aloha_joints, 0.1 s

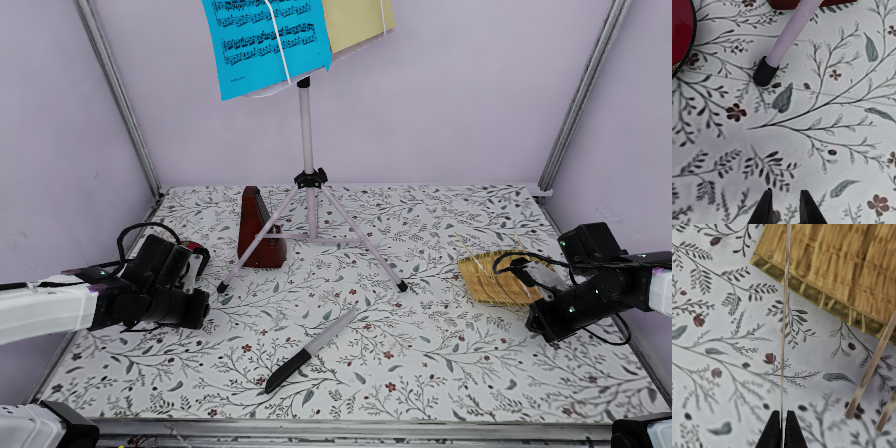R joints 9 65 37 -42 -8 -14, 229 -335 75, 32 19 -93, 42 -91 -4, 1. L joints -27 70 32 -20 -7 -14, 265 285 70, 54 -14 -83, -20 -98 3, 17. Camera -177 8 663, 76 2 -65, 2 -100 -2
[-0.472, 1.215, 0.562, -0.353, -0.115, -0.251, 0.19, 0.165, 1.132, 0.647, -0.726, -0.146, -0.238, 0.01]

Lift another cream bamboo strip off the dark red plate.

[-0.291, 1.244, 0.599, -0.425, -0.055, -0.157, 0.18, 0.152, 1.156, 0.652, -0.683, -0.083, -0.156, 0.00]
